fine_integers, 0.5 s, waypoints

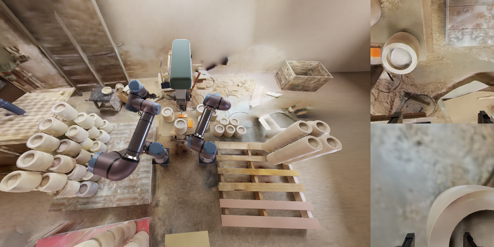R 719 -423 124, 0 0 -100, -100 0 0, 60. L 382 298 750, 48 2 -88, -1 100 2, 88. Camera -340 -8 1534, 51 -1 -86, -1 -100 0
71941,-42349,12413,-22152,22254,41,6037,38220,29797,74999,-29,26372,300,8758

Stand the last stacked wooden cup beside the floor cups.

71970,-42363,12424,-22097,22253,20,1924,38220,29797,75000,-28,26372,300,8760
